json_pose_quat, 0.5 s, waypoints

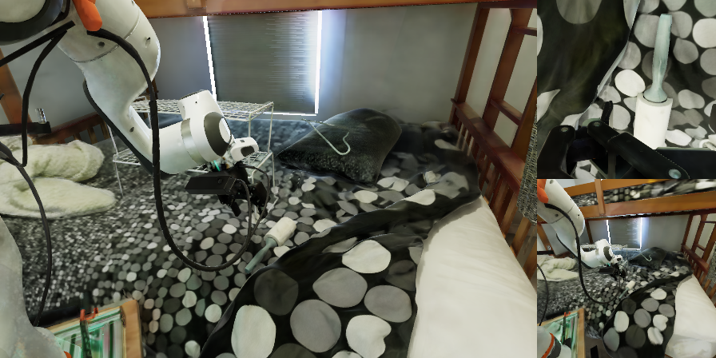R 437 289 368, 28 -11 -95, -56 79 -26, 88. Camera 235 -350 846, 33 81 -48, 92 -40 -5
{"arm": {"position": [0.437, 0.289, 0.368], "rotation": [0.117, -0.312, 0.938, -0.099], "gripper": 0.088}}

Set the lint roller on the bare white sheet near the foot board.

{"arm": {"position": [0.439, 0.283, 0.314], "rotation": [0.116, -0.308, 0.939, -0.100], "gripper": 0.062}}
